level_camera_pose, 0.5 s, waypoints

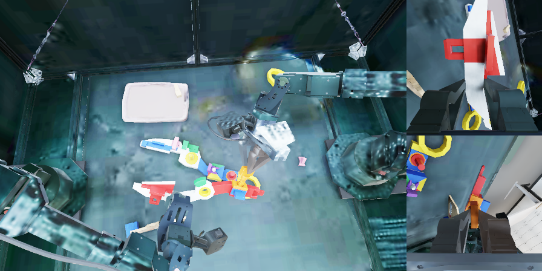R 101 591 154, -28 70 -65, 41 -53 -75, 11. L -73 643 92, -3 66 75, 29 -71 64, 24. Camera 795, -1 93 37, 100 1 0
R525648288472570435541447425011 L482661273497566575529429564024

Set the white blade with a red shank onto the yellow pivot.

R525648288472570435568466435007 L482661273497566575529429564011
